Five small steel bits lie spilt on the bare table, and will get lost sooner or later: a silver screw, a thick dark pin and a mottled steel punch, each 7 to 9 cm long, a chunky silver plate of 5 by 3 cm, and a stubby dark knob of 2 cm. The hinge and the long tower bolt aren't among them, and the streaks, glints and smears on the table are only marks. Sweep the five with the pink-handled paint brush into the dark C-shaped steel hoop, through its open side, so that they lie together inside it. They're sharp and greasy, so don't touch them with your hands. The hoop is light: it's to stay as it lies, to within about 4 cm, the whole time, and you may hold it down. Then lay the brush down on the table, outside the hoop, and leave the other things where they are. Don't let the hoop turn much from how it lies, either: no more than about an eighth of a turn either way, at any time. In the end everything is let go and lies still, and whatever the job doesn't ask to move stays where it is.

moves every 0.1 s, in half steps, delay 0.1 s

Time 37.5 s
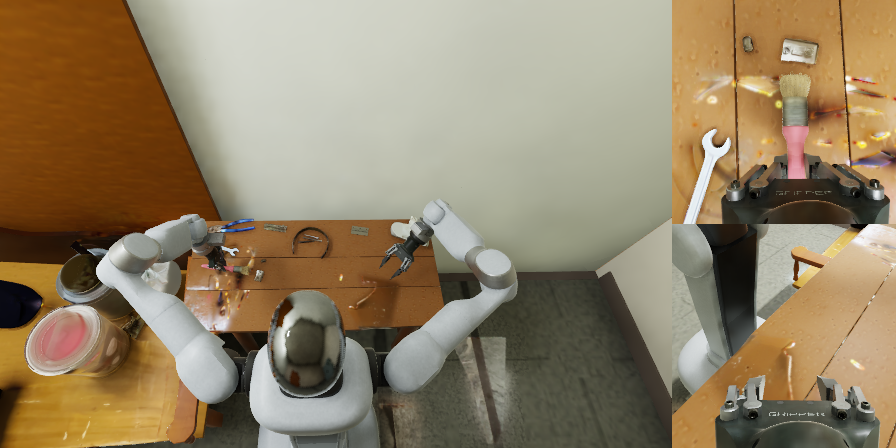C557 R550813398444571457440501580056e611722352 L395838413517599499499500400018e375699350

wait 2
L508512498500502502490
L516522499500506504490
L526526497500506504490
L528524498500504502490
L537514488500494500490
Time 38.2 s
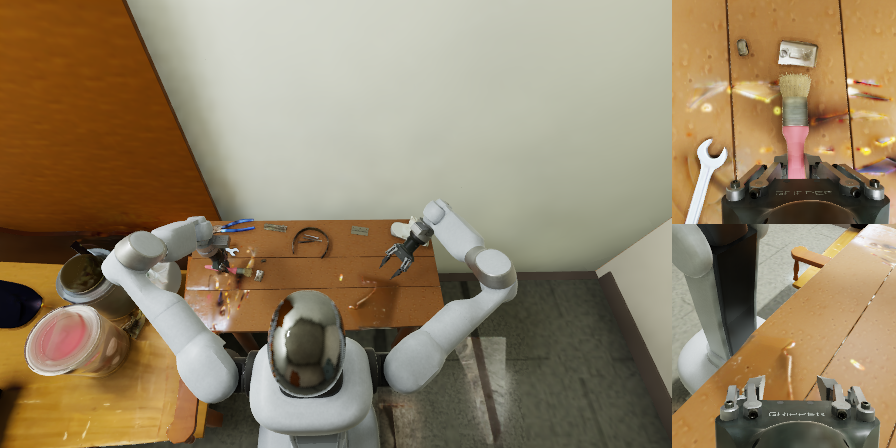C557 R550813398444571457440501580056e611722352 L398842413515599499496499400018e377700352

L545504479500484500490
L543498476500482500490
L537498480500484500490e483502485
L529498484500484498490e483506485
L531500486500486498490
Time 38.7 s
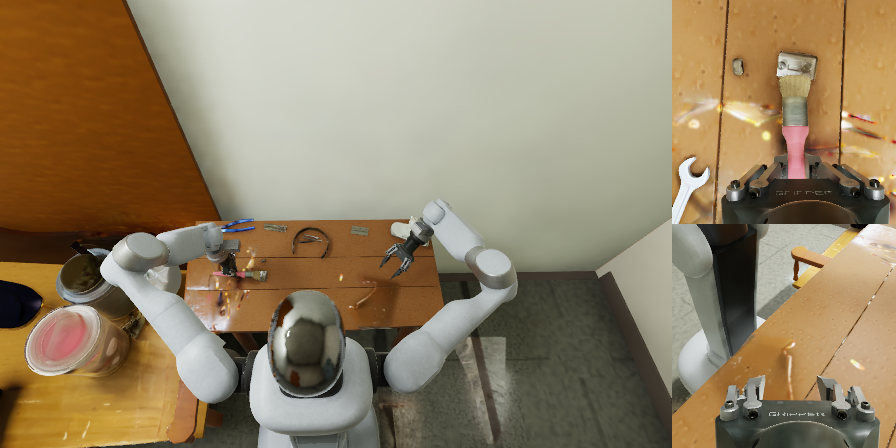C557 R550813398444571457440501580056e611722352 L406843408514599501510499400018e376700351

L541500480500480500490
L555496479502472500490
L559498477500472498490
L557498479500474498490
L543500486500480500490
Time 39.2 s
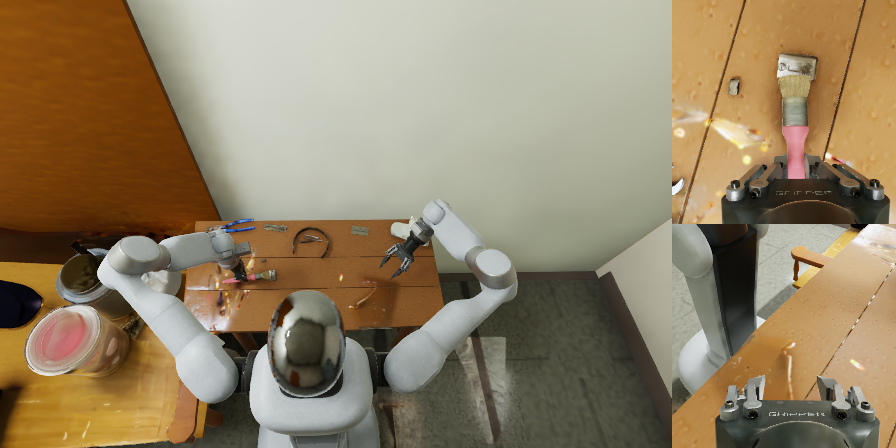C557 R550813398444571457440501580056e611722352 L417843404514599505532500405018e374700350

L531502488498488500490
L518502493500494500490e525480515
L512500497500496500490e533472520
hold
hold
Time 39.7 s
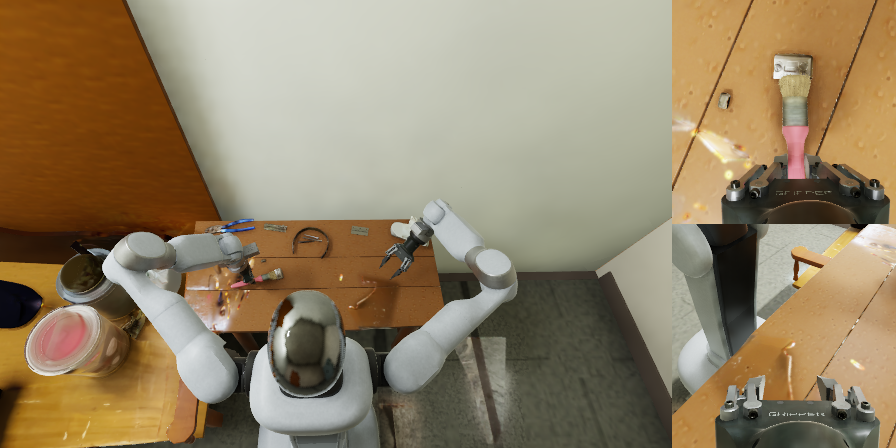C557 R550813398444571457440501580056e611722352 L424843402514599506541499409018e378699352

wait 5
L498500500
L496502500500498502490
L512502501500492502490e525486515
L530500500498486500490e535482522
L532498498500490500490
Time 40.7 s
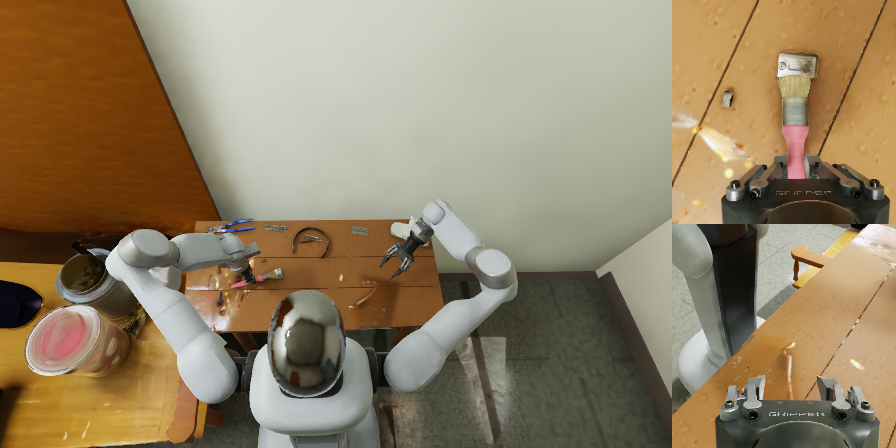C557 R550813398444571457440501580056e611722352 L425843403513599506545500411018e380697354

L522500497500490502490
L530502496498488500490e533486520
L538502498498486500490e543482524
L544500500500480502490
L556498501500472500490
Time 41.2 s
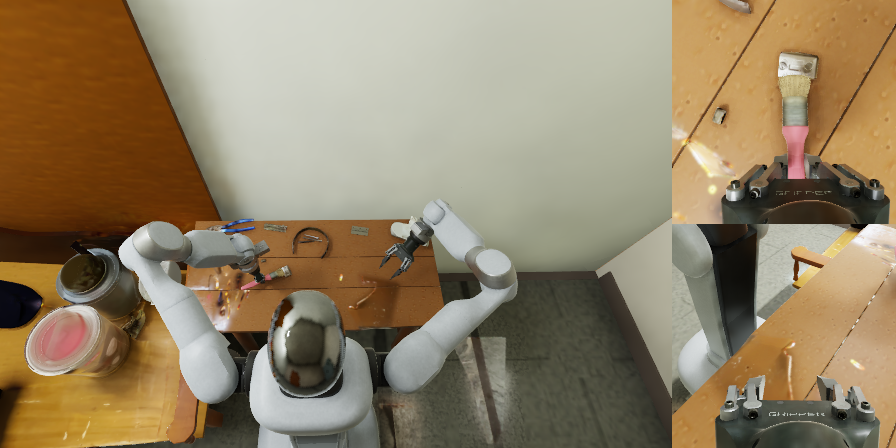C557 R550813398444571457440501580056e611722352 L433843403512599508557500418018e389694359

L564500500500472498490e549494527
L560502503500474500490e562488532
L540502504500482502490
L528502506500488500490
L516502503500492500490e535488512
